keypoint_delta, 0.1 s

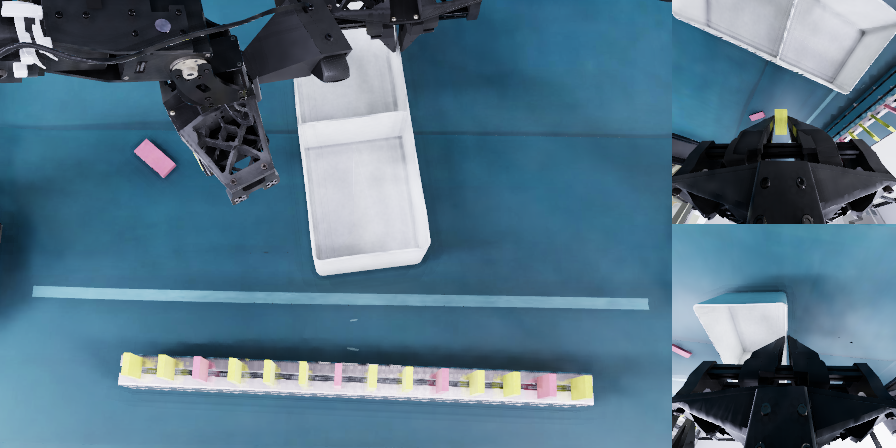R 60 732 412, 1 100 0, 99 -1 10, 2. L -111 676 268, 0 100 0, 48 0 -88, 18. Camera 798, -1 96 27, 100 1 0

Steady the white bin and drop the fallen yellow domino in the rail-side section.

R499503499507500500498499499 L571495473487499516512499487
